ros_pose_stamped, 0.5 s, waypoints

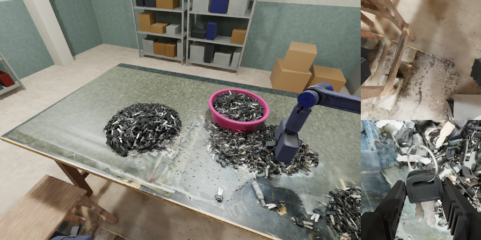R 633 -392 95, -3 -3 -100, 93 -37 -1, 28. L 444 434 -234, 51 1 -86, 2 -100 0, 82. Base. Camera 216 0 670, 75 -1 -66, 0 -100 1
right_pose: {position: {x: 0.6326, y: -0.3924, z: 0.0950}, orientation: {x: 0.828, y: 0.560, z: -0.020, w: 0.005}}
right_gripper: {position: 0.0277}
left_pose: {position: {x: 0.4438, y: 0.4338, z: -0.2335}, orientation: {x: -0.964, y: -0.008, z: -0.266, w: 0.003}}
left_gripper: {position: 0.0820}
base: {forward: 0.0000, left: 0.0000, turn_left: 0.000}

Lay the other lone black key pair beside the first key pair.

right_pose: {position: {x: 0.6023, y: -0.2574, z: 0.0980}, orientation: {x: 0.582, y: 0.813, z: -0.016, w: 0.002}}
right_gripper: {position: 0.0160}
left_pose: {position: {x: 0.4440, y: 0.4339, z: -0.2334}, orientation: {x: -0.964, y: -0.007, z: -0.266, w: 0.003}}
